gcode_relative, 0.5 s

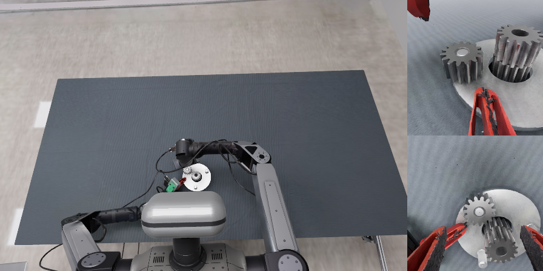R 407 33 91, 6 2 -100, 33 -94 0, 61. L 359 52 15, 66 -68 -31, -72 -69 -2, 0. Camera 74 -44 1205, 40 0 -92, -3 -100 -1

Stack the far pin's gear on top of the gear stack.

T1 G91 G1 X-0.4 Y1.8 Z-21.7 A0.0 B0.0 C0.0 S62.2
T2 G91 G1 X0.0 Y0.0 Z0.0 A0.0 B-0.1 C0.0 S0.0
